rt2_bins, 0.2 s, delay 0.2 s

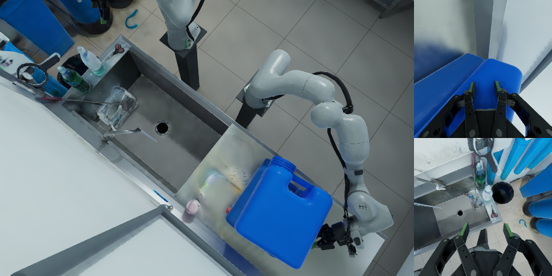R 303 -483 426, 43 -18 -88, -37 -93 1, 87. L 500 930 247, 80 -34 -50, 55 7 83, 53. Camera 598 393 1501, -14 -11 -98, -62 78 0

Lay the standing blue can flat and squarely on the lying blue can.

0 128 128 128 128 128 128 0 128 128 128 128 128 128 102
